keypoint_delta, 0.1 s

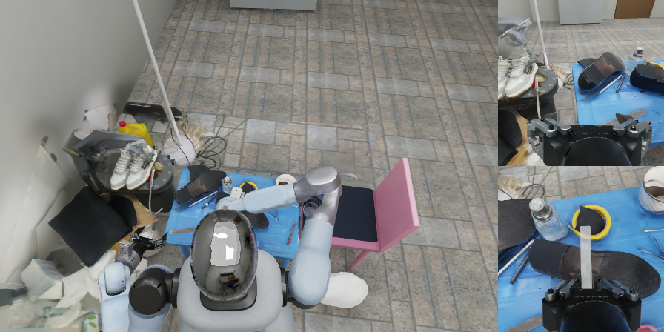R -40 1271 537, 7 93 37, 96 4 -28, 19. L -380 1209 424, 20 60 78, 97 0 -24, 103. Camera 1348, 1 85 52, 100 -1 0

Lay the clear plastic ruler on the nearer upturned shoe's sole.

R500502500513500500488499507
